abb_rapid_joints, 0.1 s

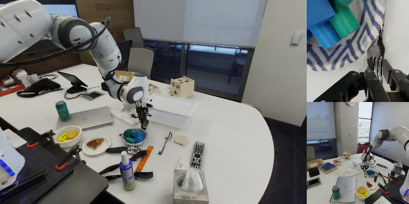R joints -14 65 3 -91 -8 156 27, 634 -114 14, 0 1 -100, 56 83 1, 21. Camera -45 -646 659, 73 49 -48, 54 -84 -3
MoveAbsJ [-14.1,64.6,3.3,-90.9,-7.8,156.2,27.1], vmax, fine, tool0;
g_MoveTo 21.3;

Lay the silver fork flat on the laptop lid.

MoveAbsJ [-13.6,62.0,3.7,-91.2,-7.6,153.9,27.6], vmax, fine, tool0;
g_MoveTo 0.3;
